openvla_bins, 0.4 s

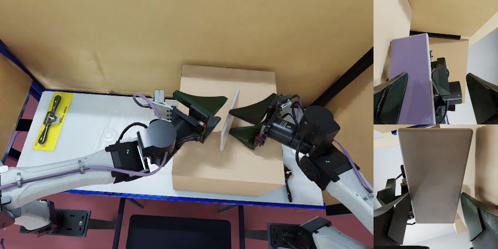R 125 -8 626, -81 -43 41, 8 61 79, 76. L 75 -36 588, 62 -67 40, 5 -48 -88, 86. Camera 860, 3 -40 -91

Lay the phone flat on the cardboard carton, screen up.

123 135 131 122 128 121 146 128 128 128 128 128 128 255
